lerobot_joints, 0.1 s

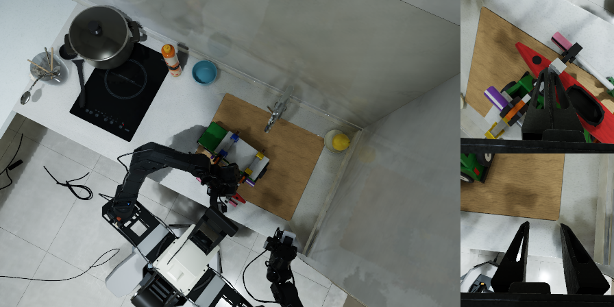R joints 50 59 -40 -1 -34 2, 297 -202 202, 67 25 -70, 34 -94 -1, 30. L joints -56 96 -88 41 6 97, 274 33 176, 1 -49 -87, -60 70 -40, 0. Camera 237 8 1458, 12 10 -99, 65 -76 1
{"right_j1.pos": 49.9, "right_j2.pos": 58.5, "right_j3.pos": -39.5, "right_j4.pos": -1.1, "right_j5.pos": -33.7, "right_j6.pos": 1.8, "right_grip.pos": 32, "left_j1.pos": -56.0, "left_j2.pos": 95.7, "left_j3.pos": -88.5, "left_j4.pos": 41.3, "left_j5.pos": 5.7, "left_j6.pos": 96.8, "left_grip.pos": 0}

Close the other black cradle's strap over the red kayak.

{"right_j1.pos": 49.9, "right_j2.pos": 58.5, "right_j3.pos": -39.5, "right_j4.pos": -1.1, "right_j5.pos": -33.7, "right_j6.pos": 1.8, "right_grip.pos": 33, "left_j1.pos": -55.9, "left_j2.pos": 94.9, "left_j3.pos": -83.1, "left_j4.pos": 36.5, "left_j5.pos": 5.7, "left_j6.pos": 97.3, "left_grip.pos": 0}
